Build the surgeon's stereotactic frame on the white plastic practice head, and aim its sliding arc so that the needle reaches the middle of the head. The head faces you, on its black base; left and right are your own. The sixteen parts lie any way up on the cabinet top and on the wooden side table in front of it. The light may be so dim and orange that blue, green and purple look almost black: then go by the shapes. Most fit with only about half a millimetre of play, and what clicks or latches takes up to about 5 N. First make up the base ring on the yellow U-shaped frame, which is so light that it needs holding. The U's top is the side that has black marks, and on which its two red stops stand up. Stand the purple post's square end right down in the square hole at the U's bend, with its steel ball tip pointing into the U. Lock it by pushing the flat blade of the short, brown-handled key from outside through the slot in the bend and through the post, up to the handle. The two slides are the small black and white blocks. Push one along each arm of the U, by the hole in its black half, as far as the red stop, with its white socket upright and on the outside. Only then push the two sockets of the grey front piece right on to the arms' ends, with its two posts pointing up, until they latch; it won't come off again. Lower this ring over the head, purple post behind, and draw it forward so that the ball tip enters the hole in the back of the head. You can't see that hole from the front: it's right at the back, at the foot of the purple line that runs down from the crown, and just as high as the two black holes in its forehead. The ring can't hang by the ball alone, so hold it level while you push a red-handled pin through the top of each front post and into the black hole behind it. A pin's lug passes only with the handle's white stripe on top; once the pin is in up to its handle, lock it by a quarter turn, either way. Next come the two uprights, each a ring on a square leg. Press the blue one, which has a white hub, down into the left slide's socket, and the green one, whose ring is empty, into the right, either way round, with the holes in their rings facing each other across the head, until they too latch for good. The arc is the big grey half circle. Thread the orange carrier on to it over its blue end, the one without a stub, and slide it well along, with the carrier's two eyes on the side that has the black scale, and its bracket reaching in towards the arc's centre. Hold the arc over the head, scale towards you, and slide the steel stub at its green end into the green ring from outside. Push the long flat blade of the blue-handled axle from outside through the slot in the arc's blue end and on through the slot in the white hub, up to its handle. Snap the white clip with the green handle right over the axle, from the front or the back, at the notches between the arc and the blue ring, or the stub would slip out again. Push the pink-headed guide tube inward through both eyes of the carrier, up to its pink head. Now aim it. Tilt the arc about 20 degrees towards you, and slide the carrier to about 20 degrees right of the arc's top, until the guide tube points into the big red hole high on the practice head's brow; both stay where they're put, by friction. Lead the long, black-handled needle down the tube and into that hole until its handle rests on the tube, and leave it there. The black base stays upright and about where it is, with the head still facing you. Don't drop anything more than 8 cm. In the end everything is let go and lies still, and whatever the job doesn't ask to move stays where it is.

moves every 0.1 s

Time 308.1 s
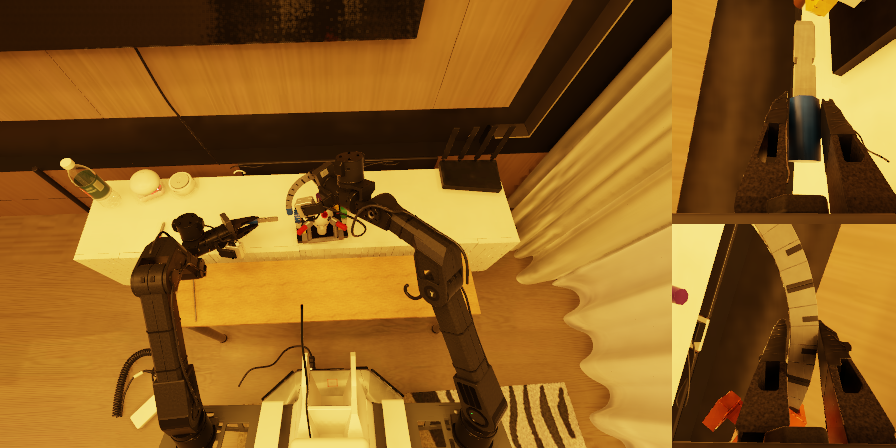C564 R488680374446546570469411535017 L445718360582519554505592461018

L501495500
L501496500
L501498500
hold
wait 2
R502505501500501501490
